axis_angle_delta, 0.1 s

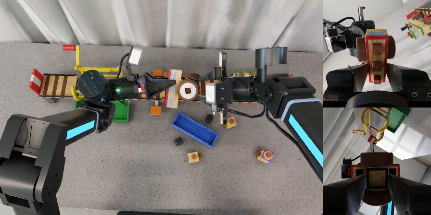R 390 -73 297, 18 90 -39, -87 -4 -49, 31. L 409 -19 298, 10 -99 7, 52 -1 -86, 31. Camera 150 3 845, 33 1 -94, -1 -100 -1

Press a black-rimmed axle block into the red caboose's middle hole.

right position: 0.0 0.3 0.0; rotation: 0.95 -0.25 -0.18 7.7; gripper: 0.0
left position: -0.2 -0.1 -0.2; rotation: 0.35 0.25 -0.90 0.8; gripper: 0.0
